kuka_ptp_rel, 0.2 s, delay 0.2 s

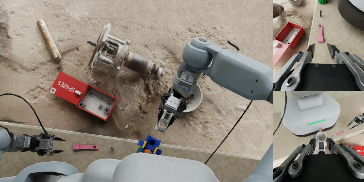R joints 13 58 -74 90 30 22 -82, 232 -35 421, -70 23 -67, 32 95 0, 34. L joints 96 -25 -7 -73 -6 -38 37, 108 368 169, 6 -65 -75, -99 -10 1, 41. Camera 100 44 1551, 21 3 -98, 14 -99 0

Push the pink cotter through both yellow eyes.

R: PTP_REL {A1 0.65, A2 -0.42, A3 -2.39, A4 5.85, A5 -1.31, A6 -3.87, A7 5.01}
R: GRIP(0.0)
L: PTP_REL {A1 -2.75, A2 -4.27, A3 1.34, A4 1.76, A5 3.30, A6 1.14, A7 -0.58}
L: GRIP(42.0)
